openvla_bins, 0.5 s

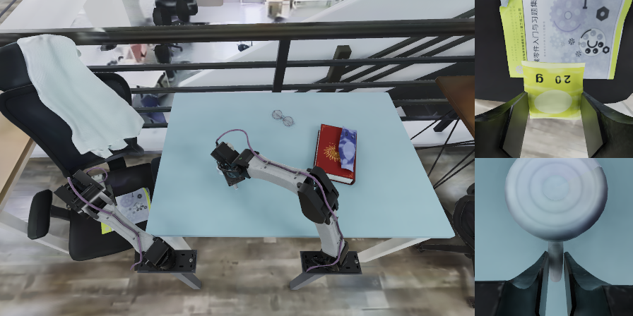R -19 90 1006, -19 13 97, 90 -39 22, 16. L -602 220 1157, -16 9 98, 95 -27 18, 57. Camera 974, -1 -55 -84

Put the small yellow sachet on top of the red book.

163 114 124 129 138 143 0 150 100 84 127 125 125 45
